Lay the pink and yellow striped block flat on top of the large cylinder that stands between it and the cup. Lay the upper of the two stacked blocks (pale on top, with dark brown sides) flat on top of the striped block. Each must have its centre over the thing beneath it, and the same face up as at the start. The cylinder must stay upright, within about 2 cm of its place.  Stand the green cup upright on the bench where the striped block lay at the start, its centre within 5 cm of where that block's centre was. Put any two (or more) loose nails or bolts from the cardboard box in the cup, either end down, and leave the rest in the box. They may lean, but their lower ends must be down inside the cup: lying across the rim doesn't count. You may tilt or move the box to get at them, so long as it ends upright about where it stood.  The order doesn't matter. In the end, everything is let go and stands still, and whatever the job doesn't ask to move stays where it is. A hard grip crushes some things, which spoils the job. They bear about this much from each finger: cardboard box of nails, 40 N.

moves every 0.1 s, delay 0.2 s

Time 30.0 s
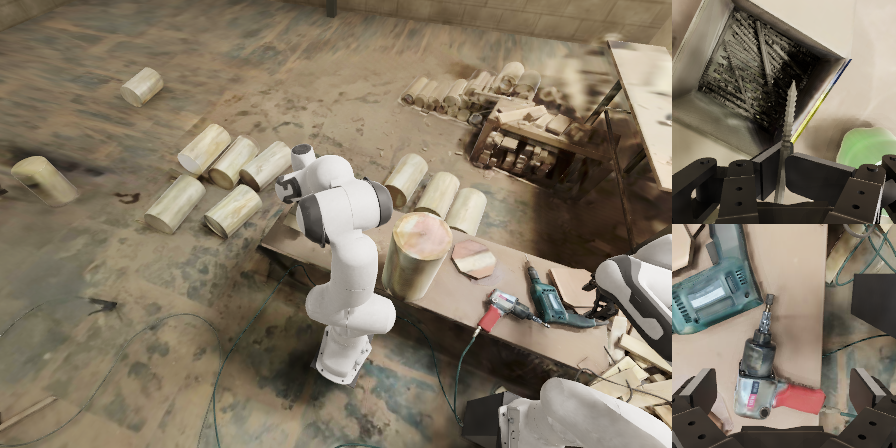C555 R686726329499600499460498408085e639639222 L471759446502600504600498501000e503636347

L518488475507519499500
L516489478507518499500
L514490480506518500500
L510491486505513500500
L509491489505512500500
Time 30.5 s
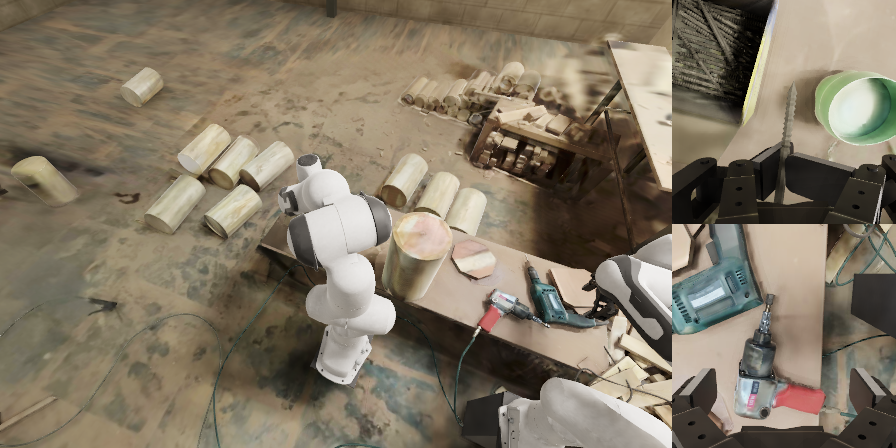C555 R686726329499600499460498408085e639639222 L478756434504600508597498477000e500632333

L507492492505511501500
L506493493505510501500
L506493495504509501500
L505493496504508500500
L504493497504508500500
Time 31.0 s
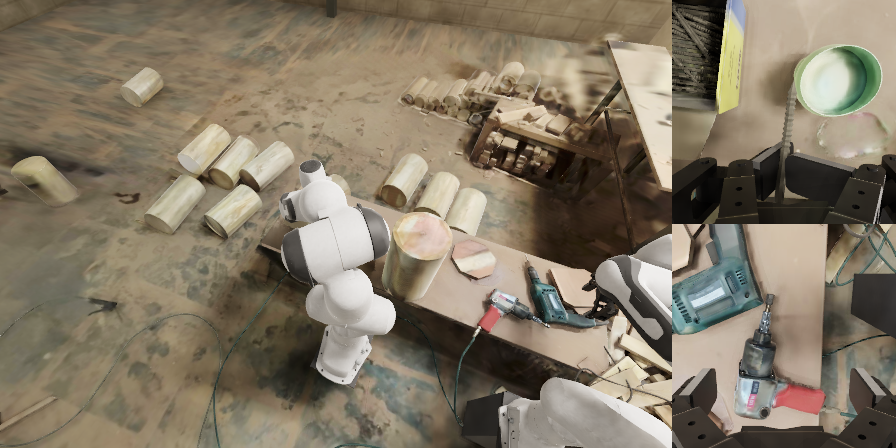C555 R686726329499600499460498408085e639639222 L482755429505599509594498466000e498632324

L503493497504508501500
L502494497504508501500
L501494500503506501500
L499495502503504501500
L497495504503503501500
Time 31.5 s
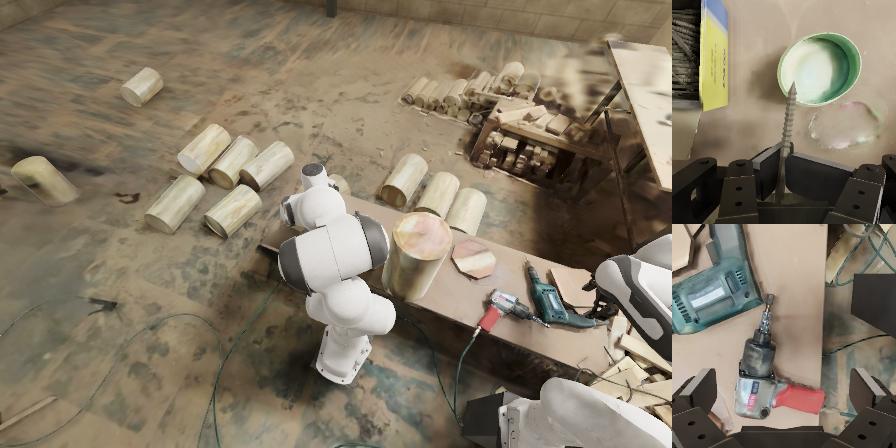C555 R686726329499600499460498408085e639639222 L484754426506599510591499459000e497632320

L496495505503502501500
L496496506502502501500
L496496506
L496497505
L496497504
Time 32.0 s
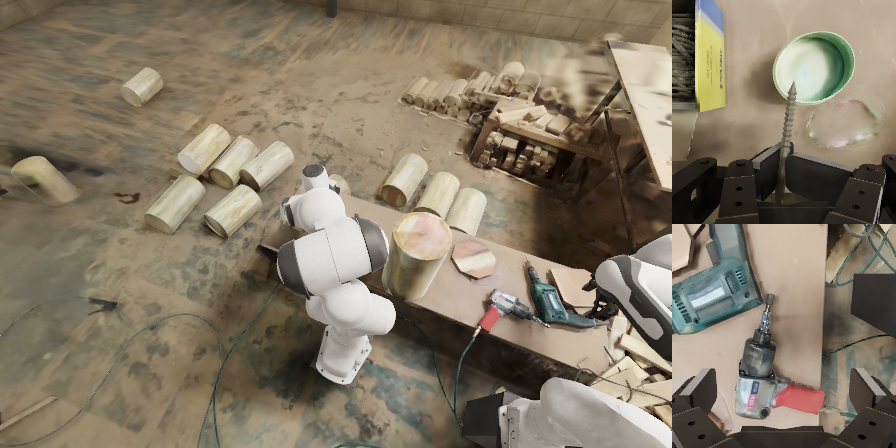C555 R686726329499600499460498408085e639639222 L485754426506599512591499458000e497632319

L496498503
L497498502
L499499502
hold
hold
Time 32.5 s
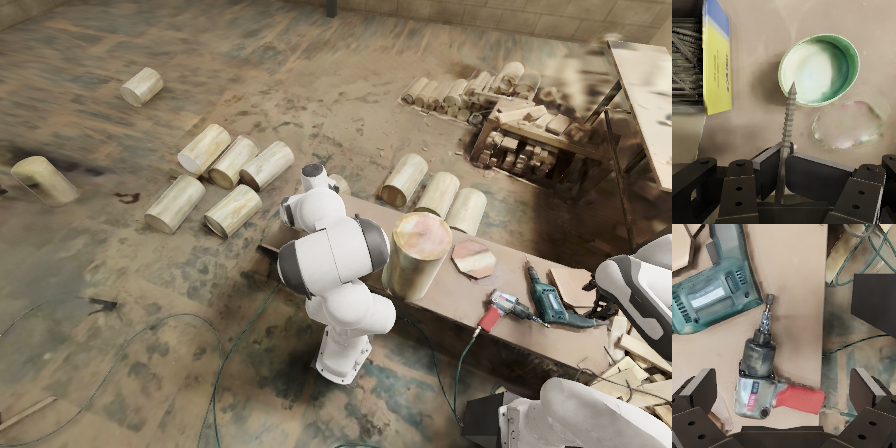C555 R686726329499600499460498408085e639639222 L483753427505599513590501457000e498632319

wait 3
L503503501493500503500
L506505502486500506500
L508506503479500510500
L507507506476500513500
L505507508474500515500
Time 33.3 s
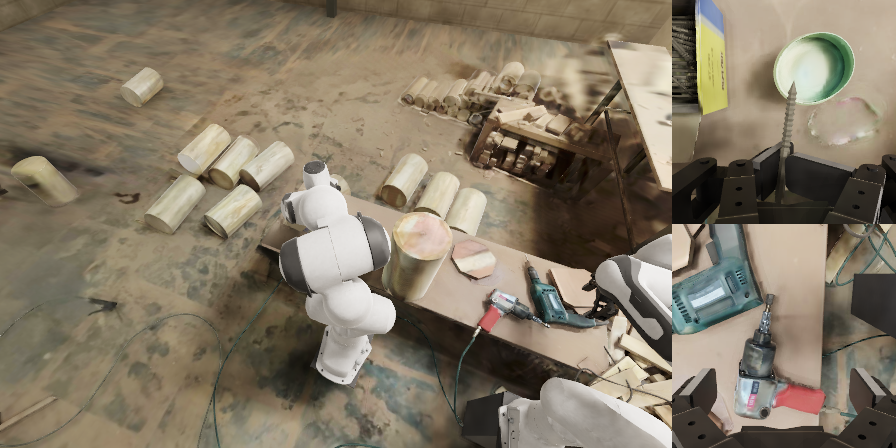C555 R686726329499600499460498408085e639639222 L486753426503600504590499456000e499632323

L504508509474500515500
L503508509474500516500
L503508509474500516500
L503507509474500516500
L503506509474500517500
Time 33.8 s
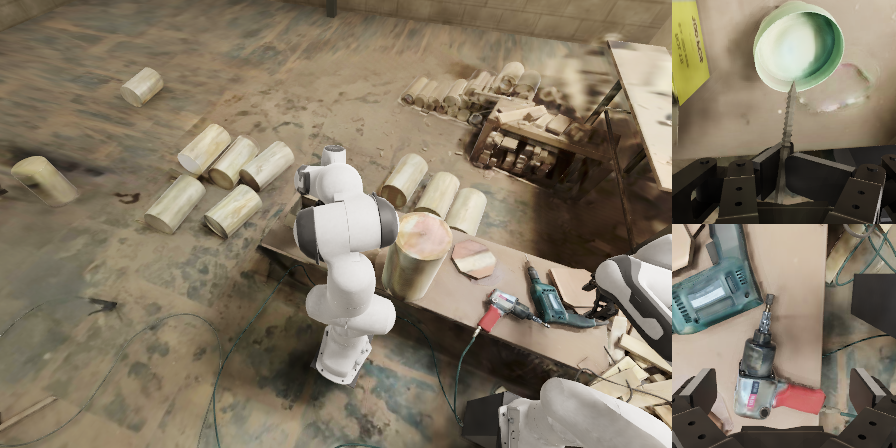C555 R686726329499600499460498408085e639639222 L490755427489596474589498454000e505634340

L502506510474500517500
L502505511475501518500
L502506512475501518500
L502507513475501518500
L501510515475501518500
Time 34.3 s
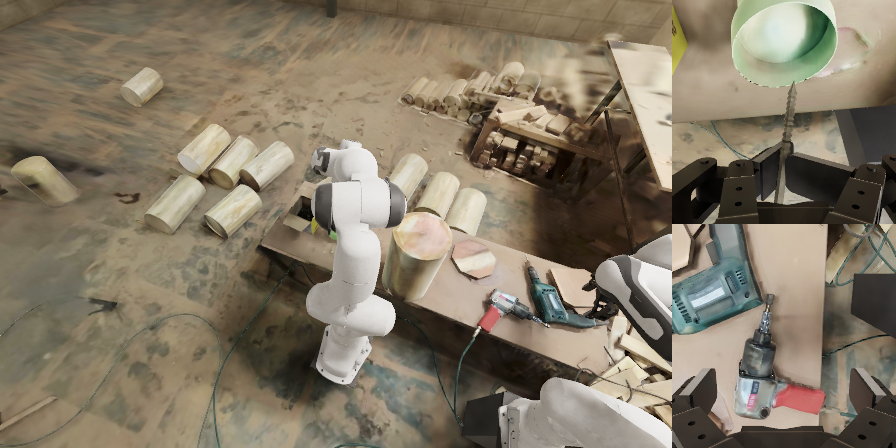C555 R686726329499600499460498408085e639639222 L493758428475581447588497453000e513643361

L501513517475500518500
L500516518479500517500
L499517518483500515500
L498514517487501513500
L497507513492501510500
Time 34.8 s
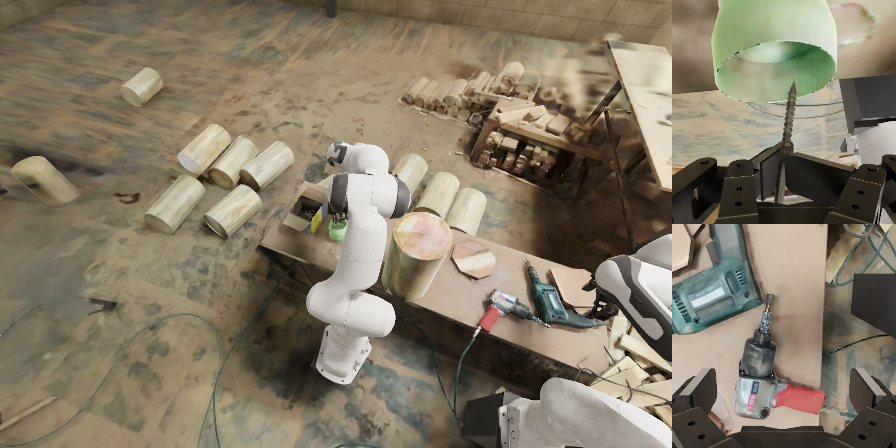C555 R686726329499600499460498408085e639639222 L496764431464559427588495453000e520657379

L497502512495501509500
L497498509497501508500
L497497508497501507500
L497499507497501507500
L497501506497501507500
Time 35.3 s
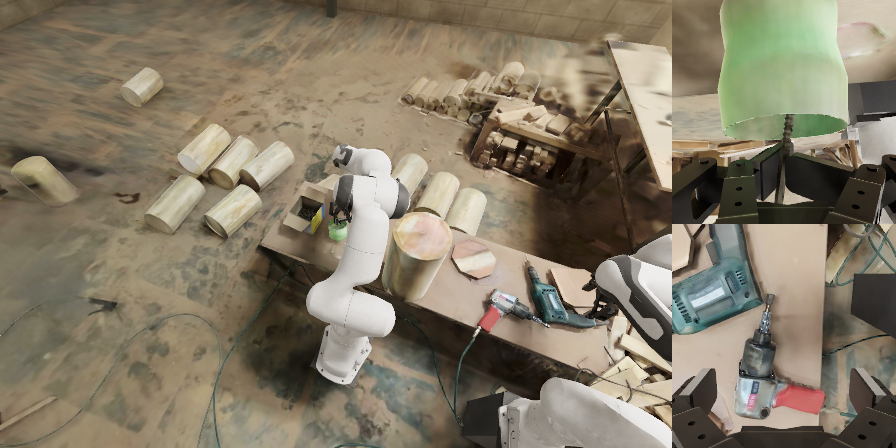C555 R686726329499600499460498408085e639639222 L496769433462551423588496453000e523668387

L497501505497501506500
L497499504498501506500
L497496504499501506500
L497493503499501505500
L497491503499501505500
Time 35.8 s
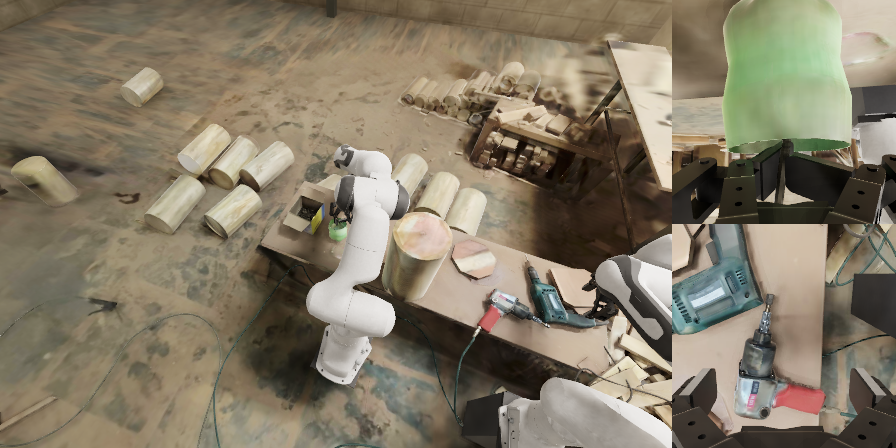C555 R686726329499600499460498408085e639639222 L496772434461549422588497453000e524671389

L497491502499500505500
L497492502499501505500
L497494502500501505500
L498496502500500504500
hold
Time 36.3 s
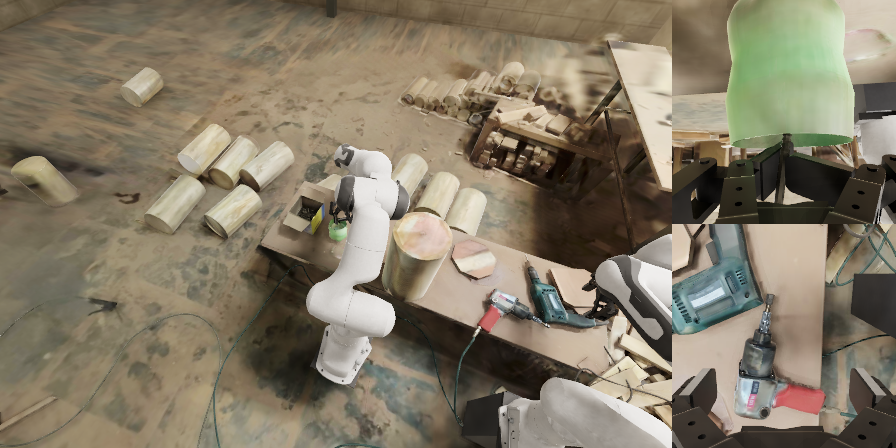C555 R686726329499600499460498408085e639639222 L496770435459548422588498453000e524672389

hold
hold
hold
hold
hold
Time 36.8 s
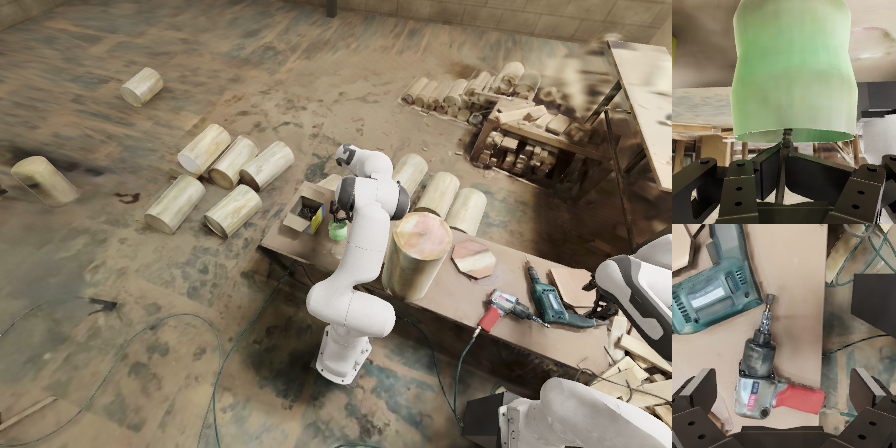C555 R686726329499600499460498408085e639639222 L496770435458547422588500453000e525672389

hold
hold
hold
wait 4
L500501499500500499522
L501501499500500499522
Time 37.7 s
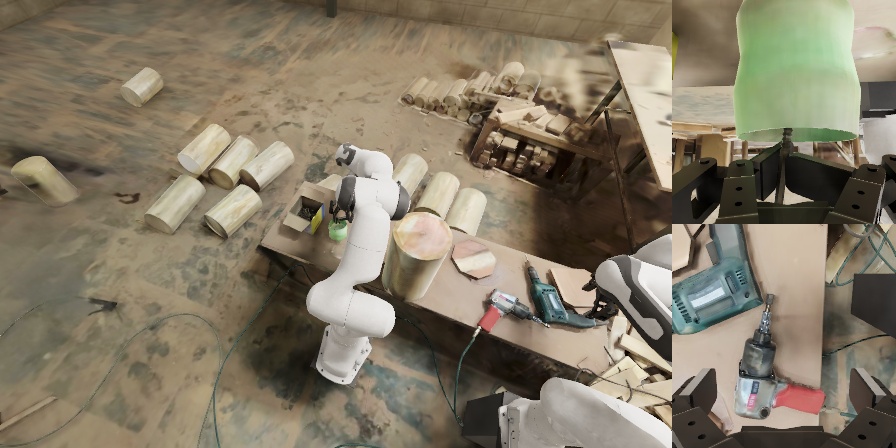C555 R686726329499600499460498408085e639639222 L496770435458547422588501453000e525672389

L501501499500500499519
L501501499500500499509
hold
hold
hold
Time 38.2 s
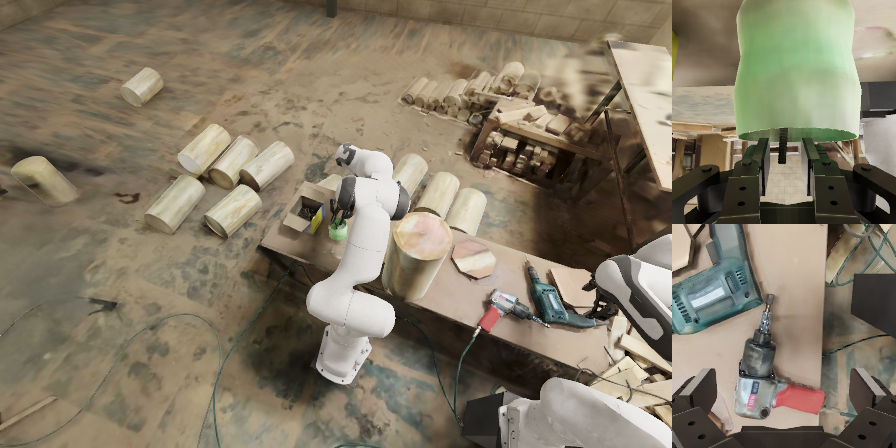C555 R686726329499600499460498408085e639639222 L496770435458547422588501453021e525672389

hold
hold
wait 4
L500485500507496499500
L499470501514492498500
L494466505520488497500
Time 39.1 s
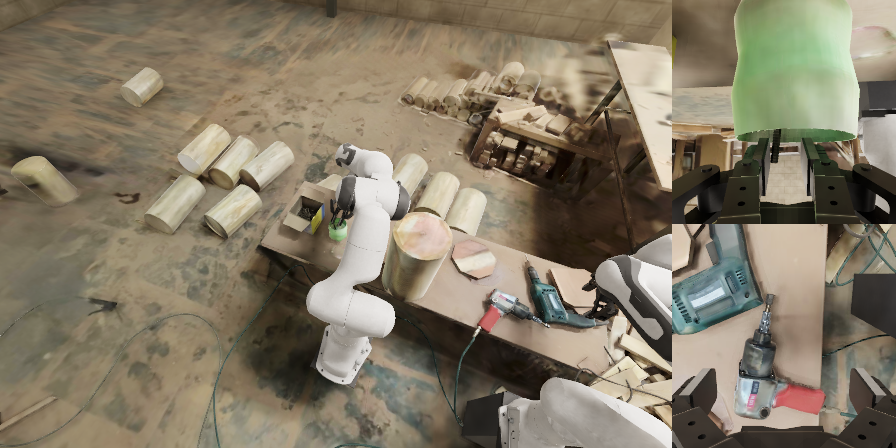C555 R686726329499600499460498408085e639639222 L496770435459547422588500453021e524670388

L489467507525485497500
L483477509526484496500
L480488509526483496500
L478497510525483497500
L479502511525483497500
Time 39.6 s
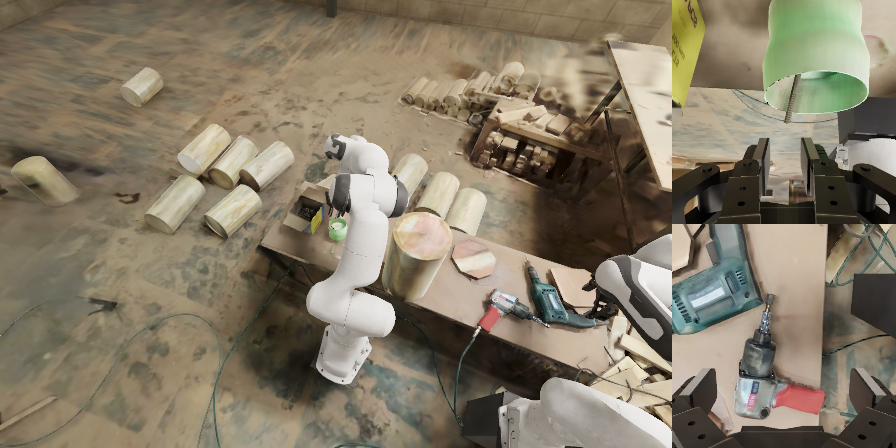C555 R686726329499600499460498408085e639639222 L492760440472567432594506468021e519660381

L480503512525483497500
L481502513525483497500
L481500513525483497500
L480499513525483497500
L480498514525483497500
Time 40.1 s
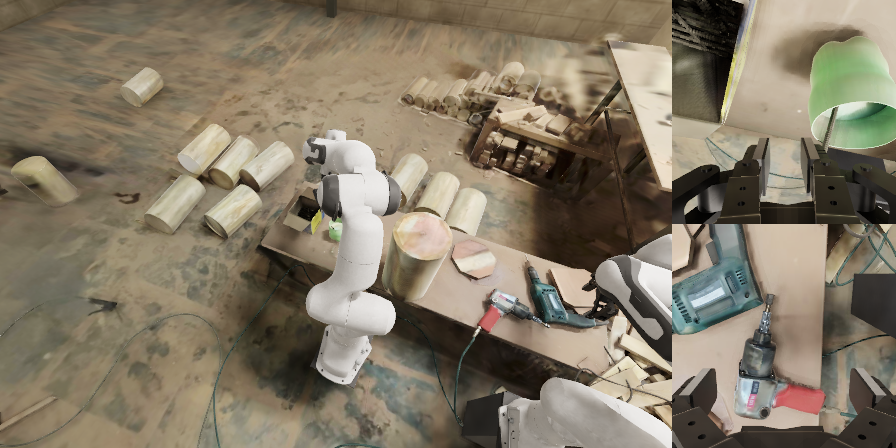C555 R686726329499600499460498408085e639639222 L483761446487586451599508489021e512651373

L480498514524484497500
L480498514524484497500
L480499515524484497500
L479501516524484497500
L480501515522485497500
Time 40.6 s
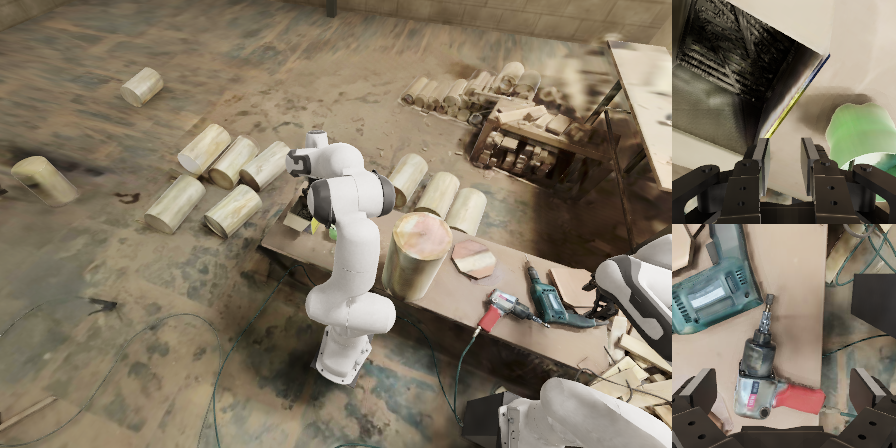C555 R686726329499600499460498408085e639639222 L474762453498597477599504509021e507645366

L484501512518487497500
L487502510514490498510
L489502509512493498510
L491502509510495499508
L492501508509496499500
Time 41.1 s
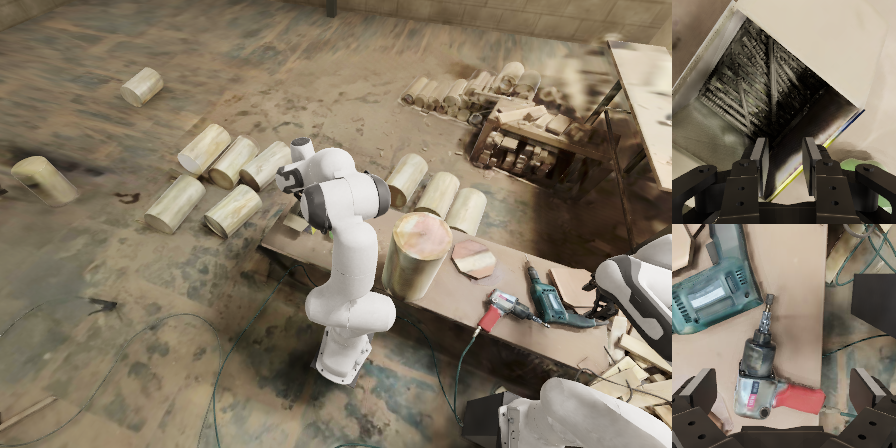C555 R686726329499600499460498408085e639639222 L467764458503600498597497525032e504643362

L492500508508497499500
L493500508507497499500
L493500508507498499500
L493501508506498499500
L495501507505499500500
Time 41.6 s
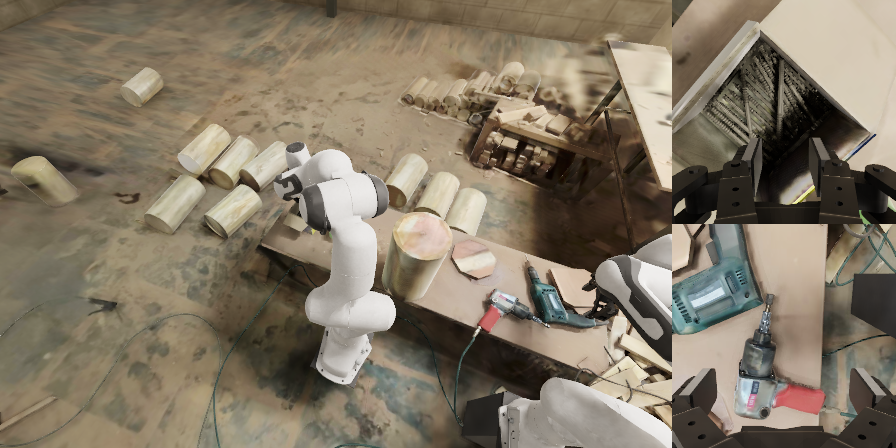C555 R686726329499600499460498408085e639639222 L464765460504600506595494530032e503643362

L497501506504500500500
L500501505503501500500
L501500505
L501500505
L500500505
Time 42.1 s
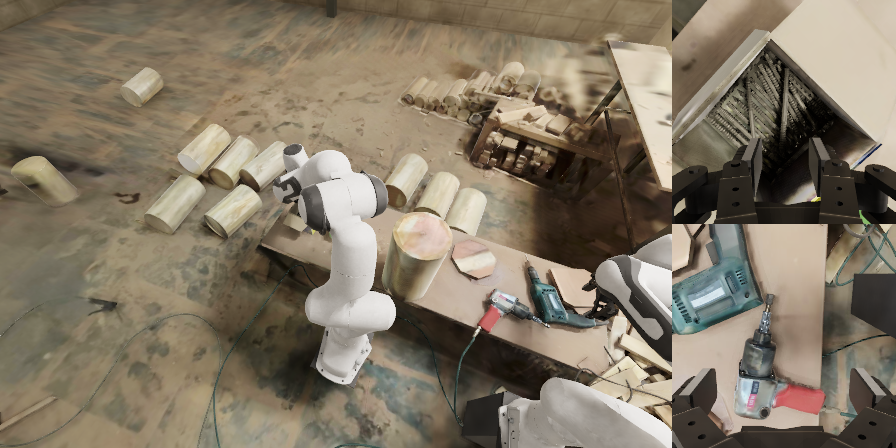C555 R686726329499600499460498408085e639639222 L463765460505600509595493532032e503643362

L500500504
L500500502
hold
hold
hold
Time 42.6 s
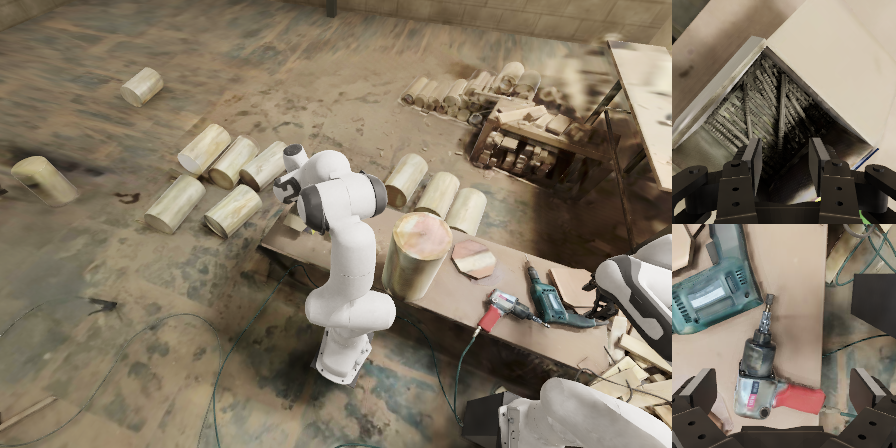C555 R686726329499600499460498408085e639639222 L463765461505599510595492531032e502643362

L502515500499501498489
L505529501498501495489
L504532501498501495491
L501541501498501497500
L498543504
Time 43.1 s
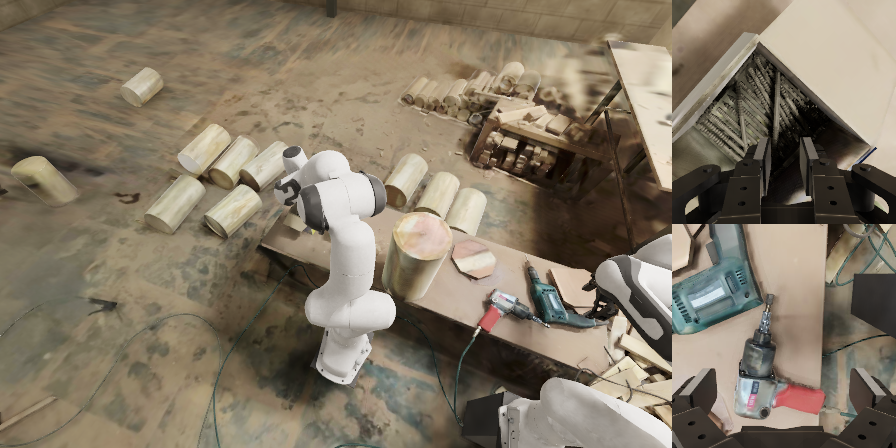C555 R686726329499600499460498408085e639639222 L465769461509599510595488530020e502644365

L498537505
L498534506
L498529507
L497525508
L497519508
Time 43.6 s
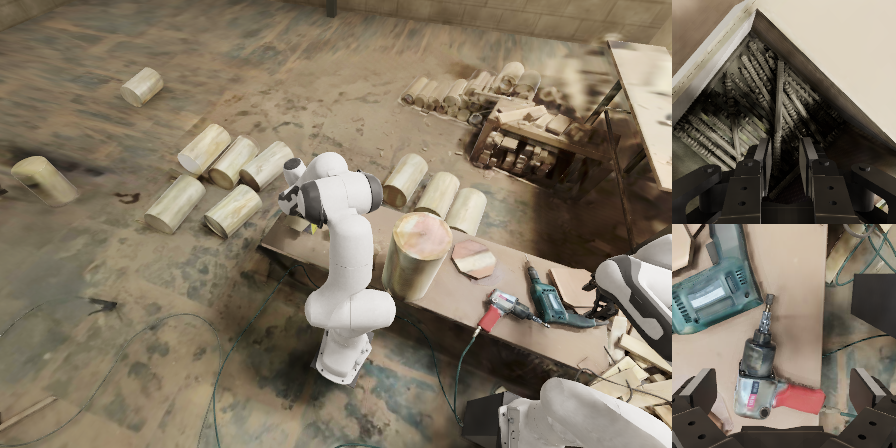C555 R686726329499600499460498408085e639639222 L465783460510599509595488530020e501649371

L497516508
L497514508
L498512508
L498509508
L498509508
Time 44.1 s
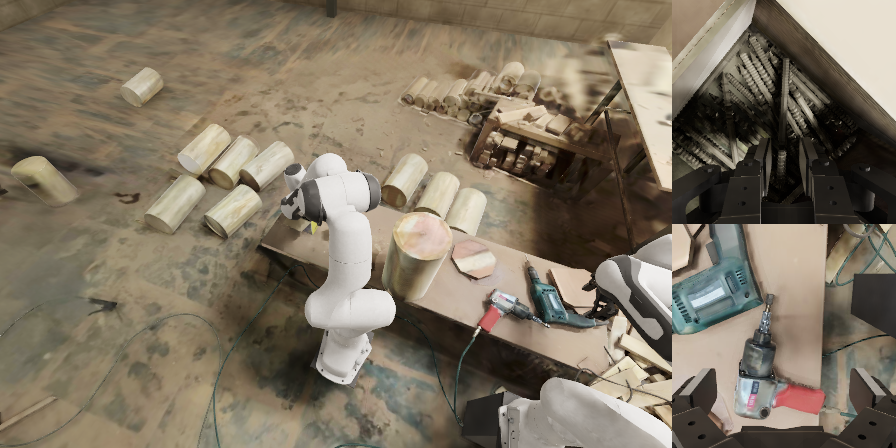C555 R686726329499600499460498408085e639639222 L465789459510599509595488530020e500652375

L498510508
L498511508
L498511508
L498509508
L498506508
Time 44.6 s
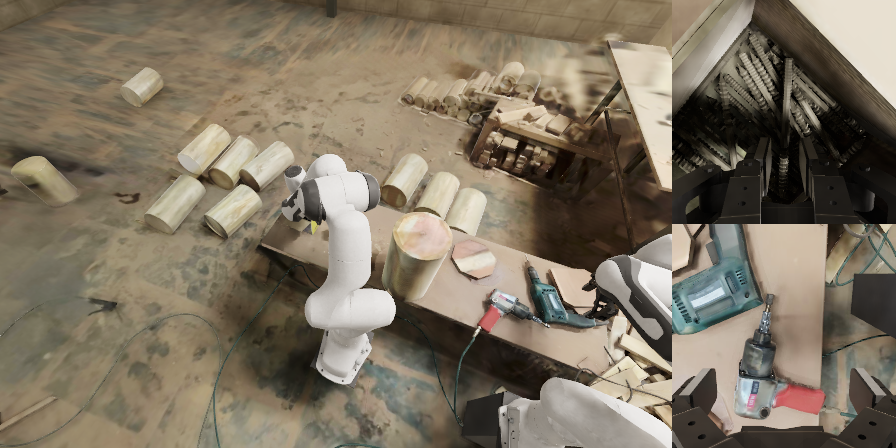C555 R686726329499600499460498408085e639639222 L465791460510599509595488530020e500653376

L498504508
L498502508
L499502507
L500502504
L500502501
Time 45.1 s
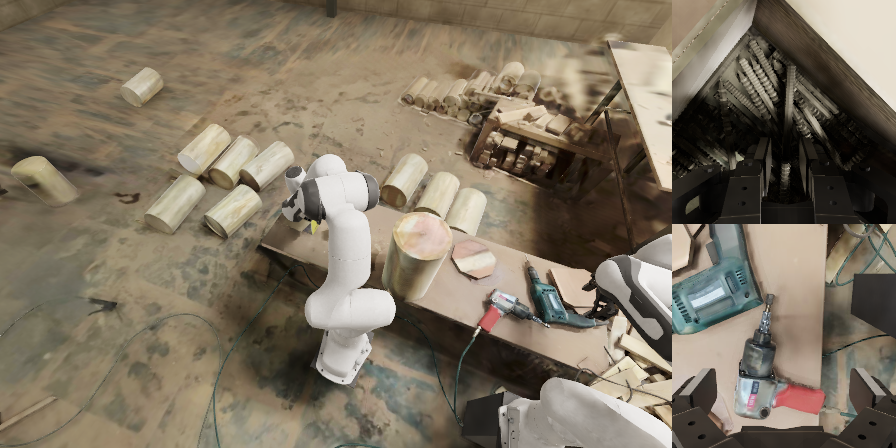C555 R686726329499600499460498408085e639639222 L464793461510599509595488529020e500655377

hold
hold
hold
hold
hold
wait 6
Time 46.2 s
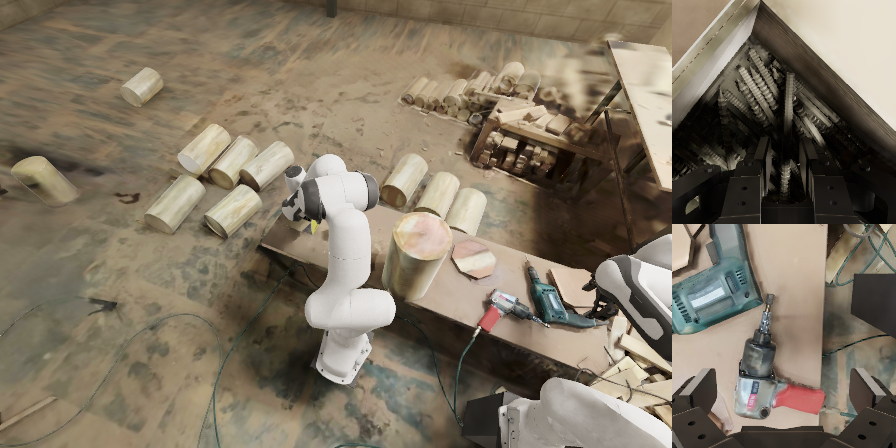C555 R686726329499600499460498408085e639639222 L464793462510599509595488529020e500655378

hold
hold
hold
hold
hold
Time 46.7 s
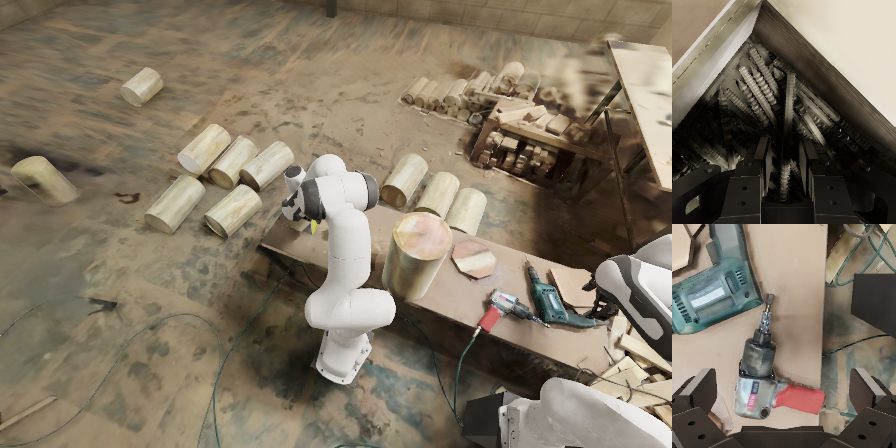C555 R686726329499600499460498408085e639639222 L464793462510599509595488529020e500655378

L501500499499500500480
L501500499499500500480
L501500499500500500483
L501500500500500501493
L500500500500500501494
L500500500500500501494
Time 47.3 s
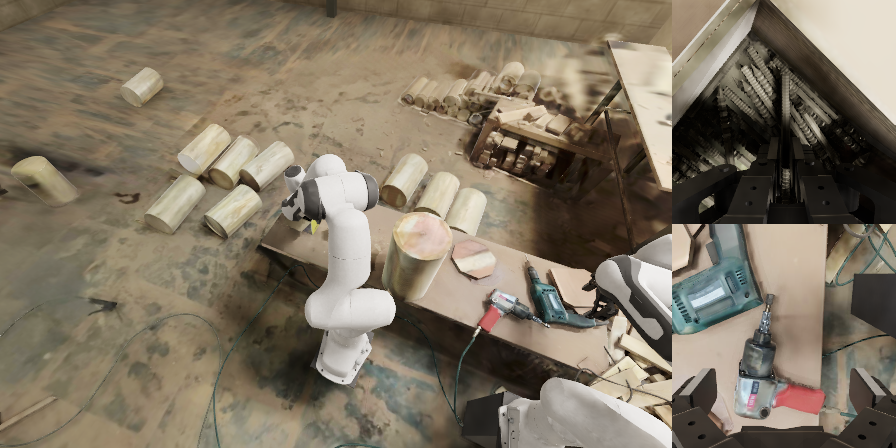C555 R686726329499600499460498408085e639639222 L464793461510599508595488529006e500655378

L500500500500500501494
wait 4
L500486500
L500471500
L499455500
L499440500
L498425499
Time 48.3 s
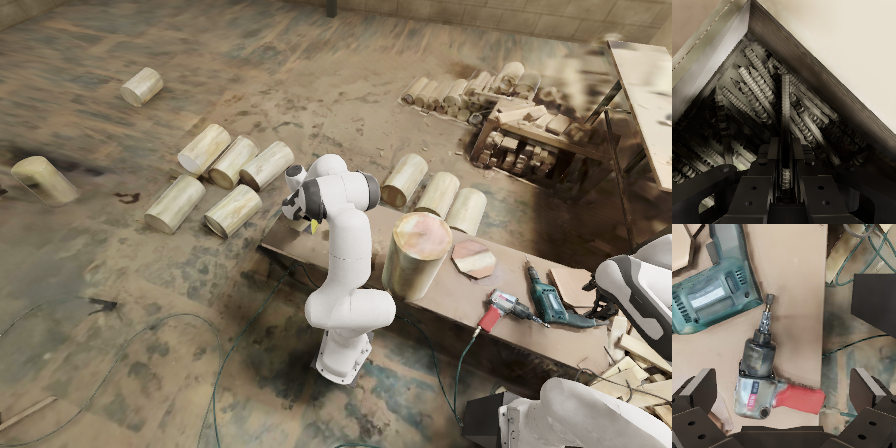C555 R686726329499600499460498408085e639639222 L465791462509599508595489528006e501653376

L498416497
L501421492502505500494
L504430487503512501494
L507449482504519502494
L509464477504523502494
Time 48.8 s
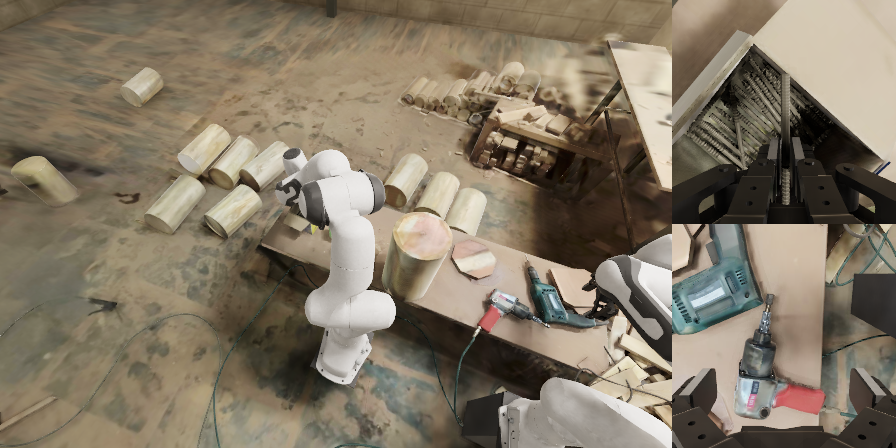C555 R686726329499600499460498408085e639639222 L464768463509599508597490524006e502645366

L509475474503526503494
L509480473503527503494
L509480475504528503494
L509479477505528503494
L508478479506526503494
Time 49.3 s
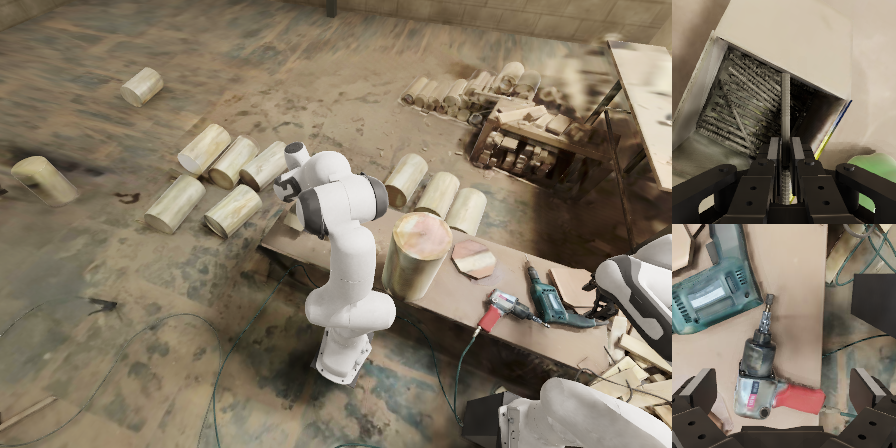C555 R686726329499600499460498408085e639639222 L468761457508599508599493493006e502640357

L507479481506523503494
L506480484506520503494
L503483489506514503494
L502484491506512503494
L502485492506512503494
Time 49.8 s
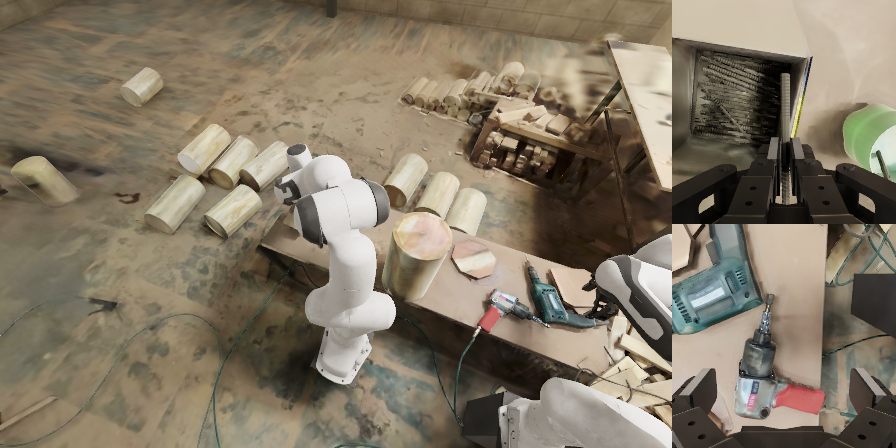C555 R686726329499600499460498408085e639639222 L471758451508599507594495466006e502637350

L502485492506513503494
L502485492506513503494
L501486493506511502494
L500487495505507502494
L498488497505504502494
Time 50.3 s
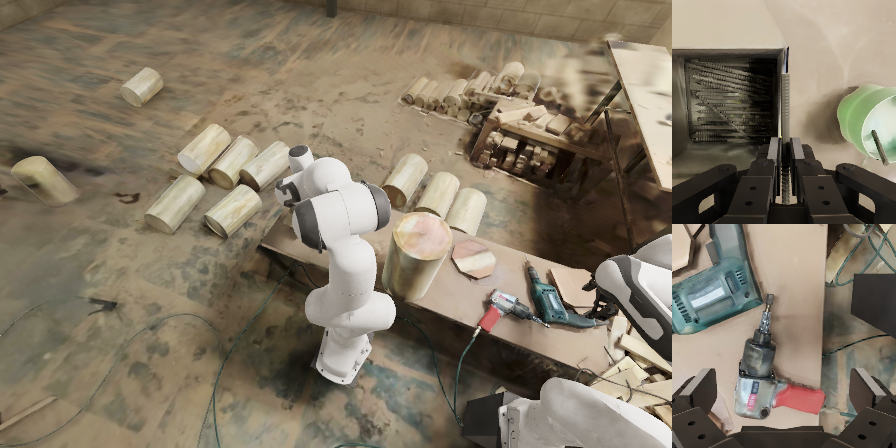C555 R686726329499600499460498408085e639639222 L473756448508599508588497453006e502635346

L497488499504502502494
L497489500504502502494
L497489500504501502494
L498490499504501501494
L498493498
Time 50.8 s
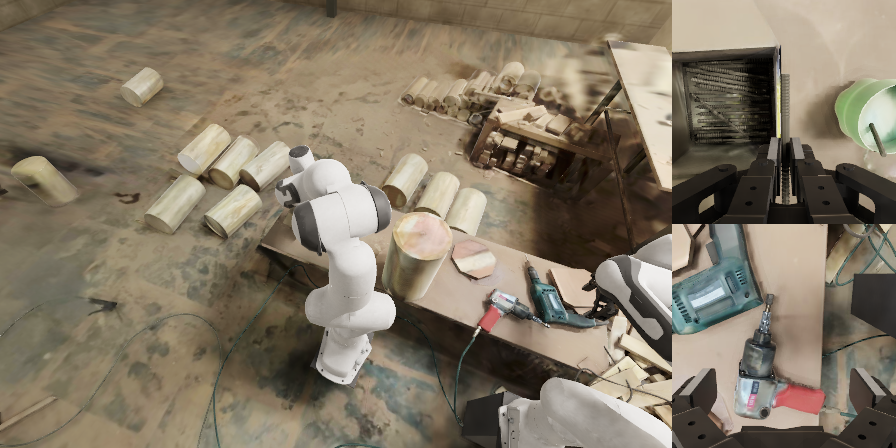C555 R686726329499600499460498408085e639639222 L473755448507599510587499451006e502635344

L498496498
L498499498
L498501500
L499502501
L500502502
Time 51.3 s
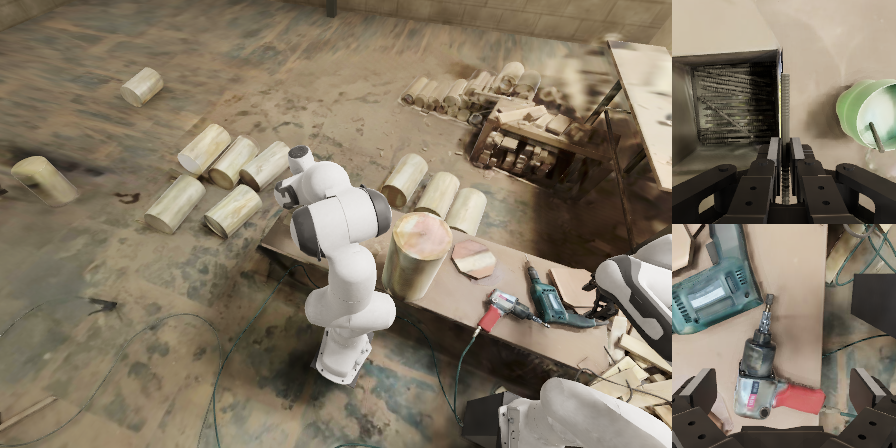C555 R686726329499600499460498408085e639639222 L472753447507599513587500450006e501634341

L500502502
L499502502
L499502502
L499502502
L499502502
L499501502
L499501502
L499500502
L499499502
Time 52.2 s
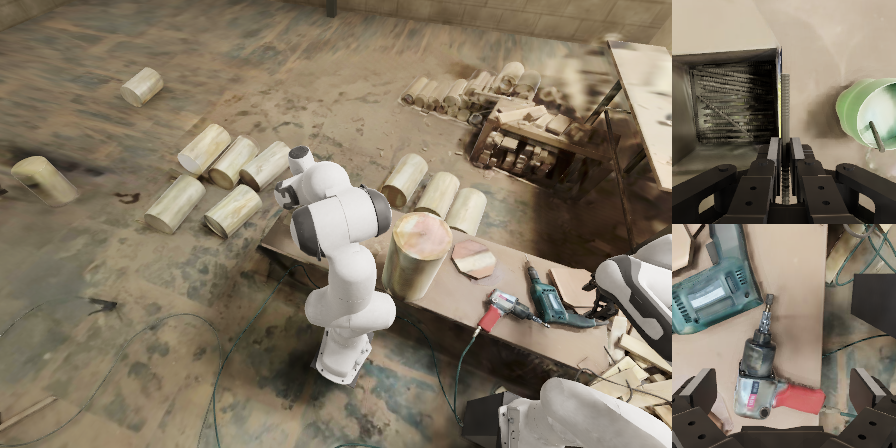C555 R686726329499600499460498408085e639639222 L472753447507599512587500450006e501634341

L499499502
L499499502
hold
hold
hold
hold
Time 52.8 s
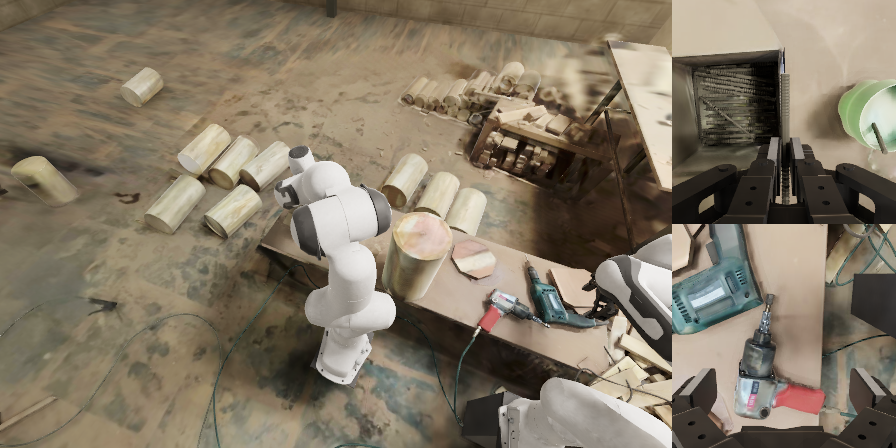C555 R686726329499600499460498408085e639639222 L472753448506599513587501450006e502634342

hold
L515504497500505499494
L530508495501510498494
L542512493502513497494
L551515492503515496494
L554516491504516496494
L552515490505516496494
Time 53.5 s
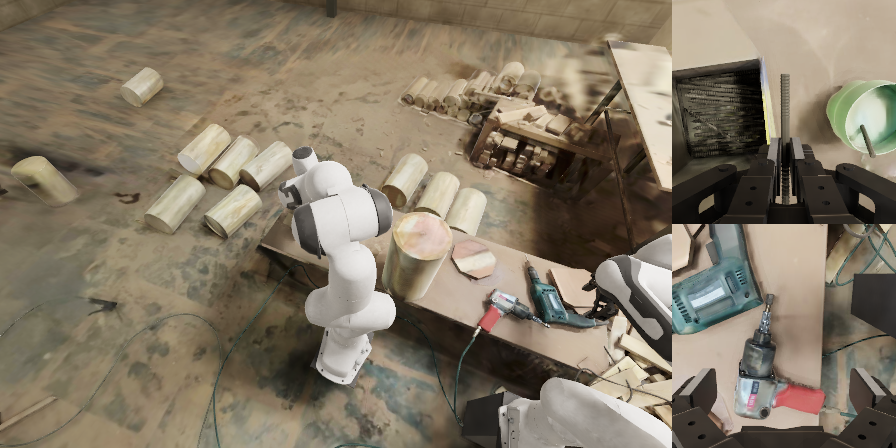C555 R686726329499600499460498408085e639639222 L480756447509599512581499441006e503634342

L551514489505517496494
L550513488505517496494
L549512488505516496494
L545513488508515493494
L540515488510513490494
